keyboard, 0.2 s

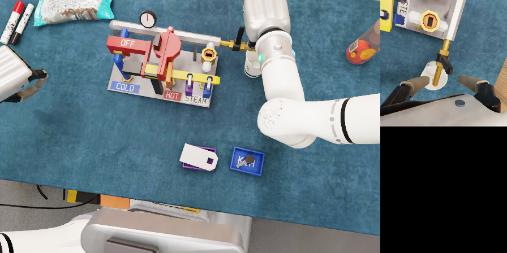R 130 555 350, -9 98 15, -9 -16 98, 43, tips -4 66 126, -3 130 133, -9 86 77, -27 85 72, -46 91 69. L -338 565 217, 15 98 14, 70 -20 68, 0, tips -2 85 129, 0 111 136, 10 86 85, 28 87 81, 46 93 78. Camera 755, -1 97 22, 100 1 0

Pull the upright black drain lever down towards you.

R> a3 f16 w1 z7
